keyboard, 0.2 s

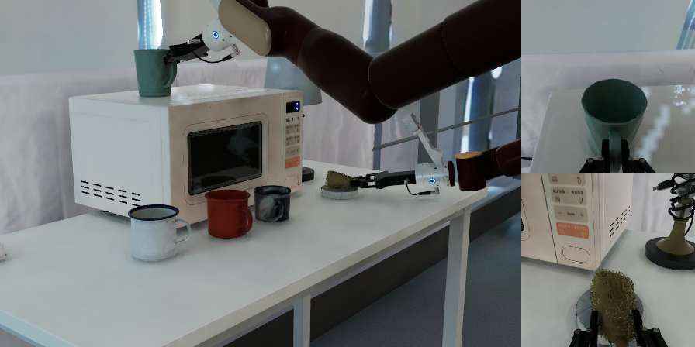R 238 370 1591, -93 17 34, 34 -1 94, 38. L -191 68 1437, -67 34 66, 70 0 72, 12. Camera 407, 0 21 98, 100 0 0

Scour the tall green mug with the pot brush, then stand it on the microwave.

R> x38 L> x12
